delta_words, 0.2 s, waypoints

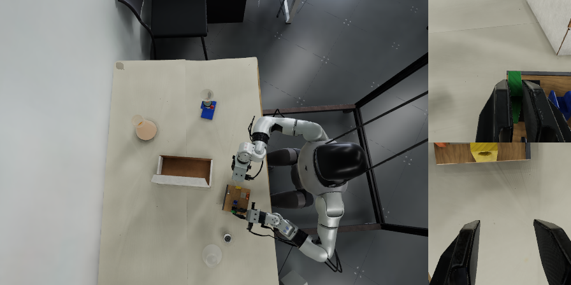R 108 1025 139, -8 94 -33, -96 1 27, 41. L 92 1067 -40, -93 32 20, 21 -2 98, 10. Camera 1143, 0 97 25, 100 0 0

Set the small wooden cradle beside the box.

R left 1 up 2 cw 1 tipleft 1 open 1 L left 11 up 11 away 31 cw 1 tipleft 3 close 10
